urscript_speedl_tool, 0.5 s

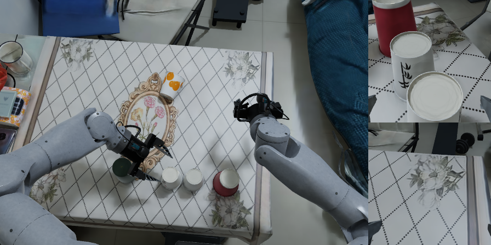R 217 912 405, 2 65 76, 100 0 -3, 81. L -66 989 206, 75 56 -36, -44 2 -90, 82. Camera 1095, 0 94 34, 100 0 0

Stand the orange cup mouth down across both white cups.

speedl(in_tool([0.000, 0.000, 0.000, 0.00, 0.00, 0.00]), a=5) # right
rq_move(0) # right
speedl(in_tool([-0.005, -0.100, -0.086, 0.06, -0.35, 0.57]), a=5) # left
rq_move(0) # left
